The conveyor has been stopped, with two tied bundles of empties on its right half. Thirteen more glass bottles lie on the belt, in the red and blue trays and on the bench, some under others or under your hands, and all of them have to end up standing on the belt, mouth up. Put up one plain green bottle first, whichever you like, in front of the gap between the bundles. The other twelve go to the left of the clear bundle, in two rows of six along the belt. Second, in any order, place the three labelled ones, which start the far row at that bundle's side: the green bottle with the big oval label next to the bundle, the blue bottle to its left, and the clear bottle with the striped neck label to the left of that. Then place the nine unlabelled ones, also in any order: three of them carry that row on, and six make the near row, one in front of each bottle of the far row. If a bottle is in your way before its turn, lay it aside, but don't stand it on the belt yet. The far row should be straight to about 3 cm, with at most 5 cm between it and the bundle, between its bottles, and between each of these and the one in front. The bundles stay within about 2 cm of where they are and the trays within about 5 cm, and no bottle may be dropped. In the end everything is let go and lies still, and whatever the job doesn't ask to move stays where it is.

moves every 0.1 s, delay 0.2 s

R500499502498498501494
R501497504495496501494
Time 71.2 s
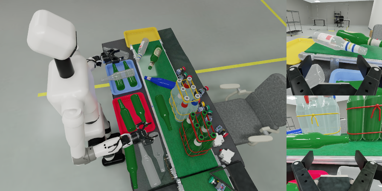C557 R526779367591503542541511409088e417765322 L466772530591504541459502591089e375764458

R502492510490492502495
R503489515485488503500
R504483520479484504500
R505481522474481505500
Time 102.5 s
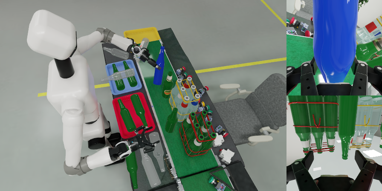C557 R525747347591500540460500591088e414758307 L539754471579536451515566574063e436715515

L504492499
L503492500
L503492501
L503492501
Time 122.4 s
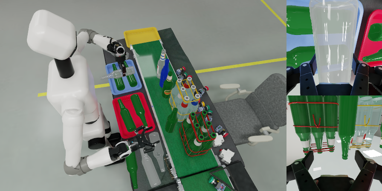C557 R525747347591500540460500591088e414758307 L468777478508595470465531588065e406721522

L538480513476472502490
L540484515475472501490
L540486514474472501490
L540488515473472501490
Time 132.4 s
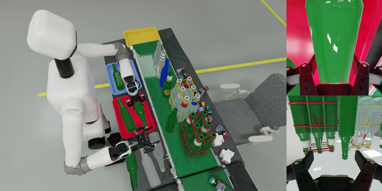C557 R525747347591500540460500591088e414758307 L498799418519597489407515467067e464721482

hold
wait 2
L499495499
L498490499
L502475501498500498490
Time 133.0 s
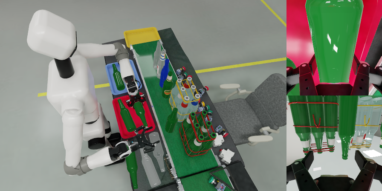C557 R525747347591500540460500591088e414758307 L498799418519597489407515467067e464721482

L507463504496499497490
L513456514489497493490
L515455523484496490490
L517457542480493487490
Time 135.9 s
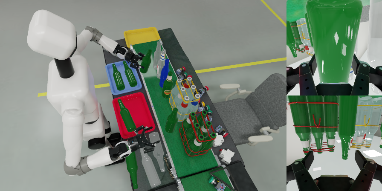C557 R525747347591500540460500591088e414758307 L514757484587507451451509414067e412718523

hold
L501499504499499499490
L501499508497498497490
L502500516493495494490
L502503522491493492490
L503510525490492492490
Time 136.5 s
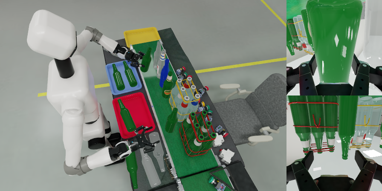C557 R525747347591500540460500591088e414758307 L515755487588502453453509412067e413719522

L503515524490492492490
L503522515493495495490
L503526508496497497490e507528483
L502522501e504522487
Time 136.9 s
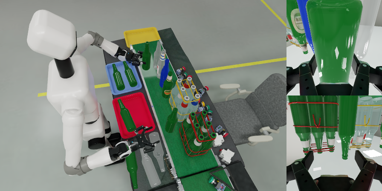C557 R525747347591500540460500591088e414758307 L516757497592486463463503407067e414725519

L501517499
L500508498
L499504498
L499503498
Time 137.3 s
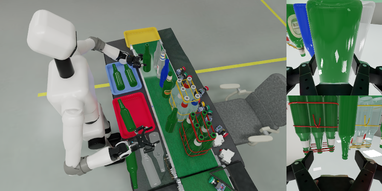C557 R525747347591500540460500591088e414758307 L517764499592482466466500406067e417733514

L499503498
L499503498
L499503499
L499503499
L499503499
L499502499
L500502499
L500502499
L500502499500501501515
L500502499500501501515
L500502499500500501513
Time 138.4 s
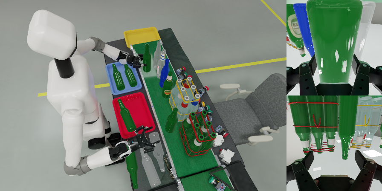C557 R525747347591500540460500591088e414758307 L518765499592482466466500406067e417733514

L500498502
L500498502
L500498502
L500499502
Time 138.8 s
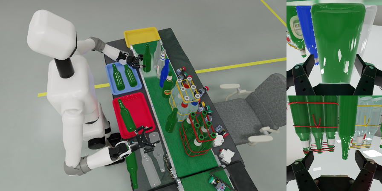C557 R525747347591500540460500591088e414758307 L517765498592483465465500406080e417733514

L495499503
L489498504501501501500
L476495509
L466493513
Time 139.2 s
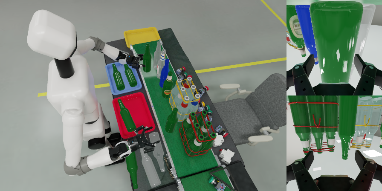C557 R525747347591500540460500591088e414758307 L516765499592483466465500406080e416732515

L463494506505503497509
L466494497509506495509
L471496481516512491506
L474497471522516488500e492497502
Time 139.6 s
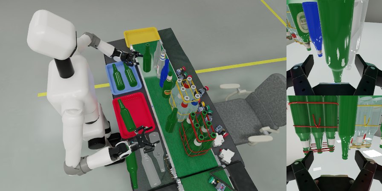C557 R525747347591500540460500591088e414758307 L504762501590482461462506408085e408727519

L480498462525519485500e499502499
L484497459527520482500
L490497455526522480500
L493497453525523480500
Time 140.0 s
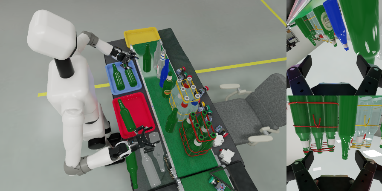C557 R525747347591500540460500591088e414758307 L493761489574484435446543428088e406725520

L495499452525522479500
L496499452524522478500
L496499451523523477500
L497499451523523476500e521504493
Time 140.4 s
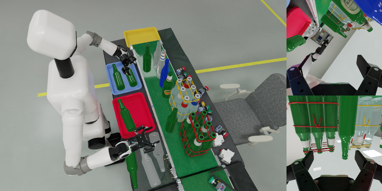C557 R525747347591500540460500591088e414758307 L489761472549494413446576465088e411725520

L497500452522523475500e522505492
L498499452520523475500
L498500452520523474500
L497501452520523474500
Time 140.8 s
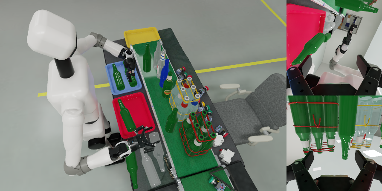C557 R525747347591500540460500591088e414758307 L487763450515518403477596514088e421726517

L496502452519524474500
L496503452519524474500
L496505452519523473500e532503479
L495507452518523473500e533504475
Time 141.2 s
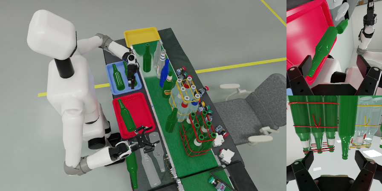C557 R525747347591500540460500591088e414758307 L485765434497541409517590540088e432725513

L494510453517523474500
L493513455517523474500
L491517461515520478500
L490521466512517482500
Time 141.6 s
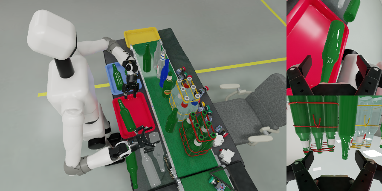C557 R525747347591500540460500591088e414758307 L484769416492568427562561549088e445726504

L490523476508512488500
L490522482505508492500
L493518490503504496500e500512488
L494513494502503499500e498511492
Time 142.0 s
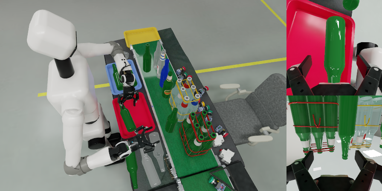C557 R525747347591500540460500591088e414758307 L480779402497582442587531540088e455727492

L497506497
L498501498
hold
hold
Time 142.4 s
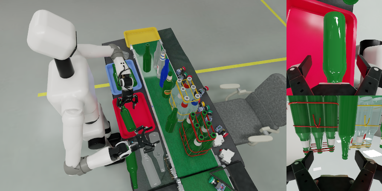C557 R525747347591500540460500591088e414758307 L479783400498583444588528538088e454730489

L498507499
L496513498
L492522497
L491528496
L490529496
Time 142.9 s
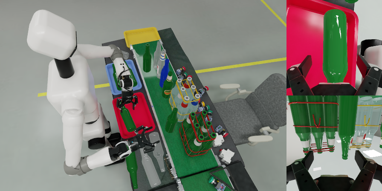C557 R525747347591500540460500591088e414758307 L478787400498583444589527538088e454732489

L490527496
L492521497
L493515498
L496507499500500500460e495507498
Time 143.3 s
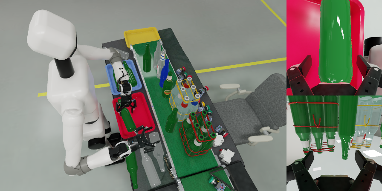C557 R525747347591500540460500591088e414758307 L476796398498583444589527538088e452736487

L497503499500500500460e496505499
L499500499499500500460
L500500499500500500460
L500500499500500500460
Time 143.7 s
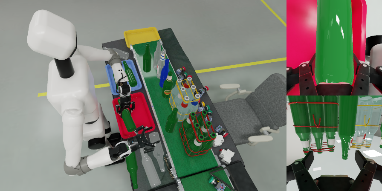C557 R525747347591500540460500591088e414758307 L474800398498583445588527538067e450739486

L500500499500500500460
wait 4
L499494499
L499489499
L502475503498498501490
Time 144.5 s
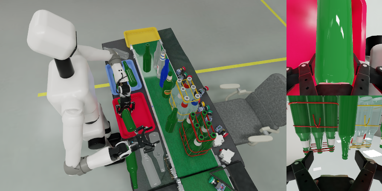C557 R525747347591500540460500591088e414758307 L474800398498583445588527538067e450739486

L506464509497494501490
L512455519494487501490
L514450526492482502490
L519446536490477503490
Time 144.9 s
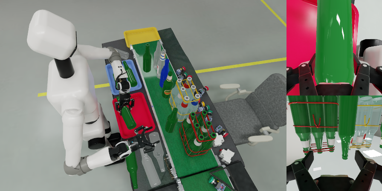C557 R525747347591500540460500591088e414758307 L474792399498582443586530541067e450737489

L520444540488475504490e466490537
L521445546488473504490e462491535
L518447546488473504490
L519448548488474503490
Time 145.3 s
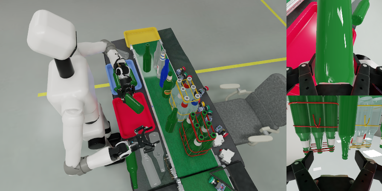C557 R525747347591500540460500591088e414758307 L481768413515572433565544562067e439731505

L520449549488474502490
L520451551488474502490
L518451551487474502490
L518452553487474502490e468488514
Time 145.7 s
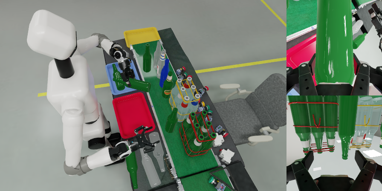C557 R525747347591500540460500591088e414758307 L488749430535562430539558571067e426725516

L518453554487475501490e472490510
L517455555486475501490
L516456557485474502490
L515459559484474503490
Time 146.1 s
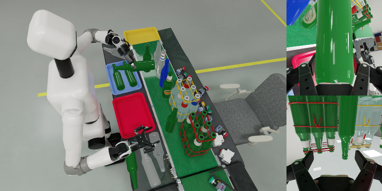C557 R525747347591500540460500591088e414758307 L496730450557551436510574567067e414720522

L515461561482474503490
L515469564480473504490
L514475565478473505490
L513489562474475507490
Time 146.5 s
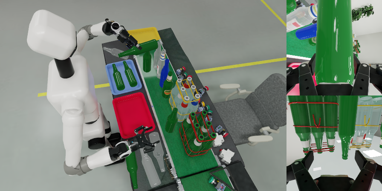C557 R525747347591500540460500591088e414758307 L504712477579539453480589541067e406717524

L513499559472476508490e498506498
L514513552470478510490e500506498
L515520549471479510490
L517528540469480510490
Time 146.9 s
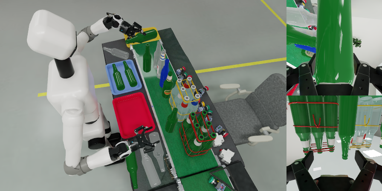C557 R525747347591500540460500591088e414758307 L510710502588536469461592494067e405721523

L520531534468481509490e513513493
L521531526469483508490e513507495
L520533524472483509490
L519529516475486508490
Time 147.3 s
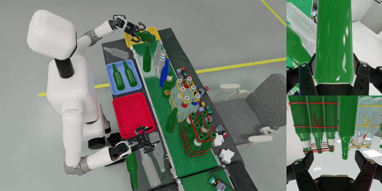C557 R525747347591500540460500591088e414758307 L517723519590539479456570444067e409726519

L518525511478488506490
L514517508483491504490e512501497
L511513505487493503490e509498499
L507506505492495502490
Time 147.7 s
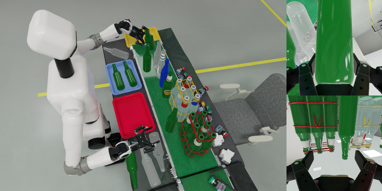C557 R525747347591500540460500591088e414758307 L524737525588544483464541416067e415730516

L506503502495497501490
L504499500
L503495500
L502494500
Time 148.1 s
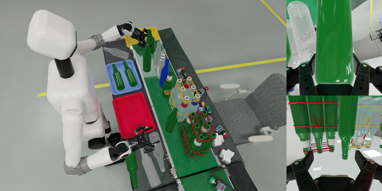C557 R525747347591500540460500591088e414758307 L526742527587546484468530410067e418731516

L502494500
L501495500
L501495500
L501496500
L501496500
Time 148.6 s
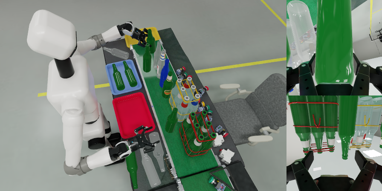C557 R525747347591500540460500591088e414758307 L527742527587546484468529410067e418731515

L501498500
hold
hold
hold
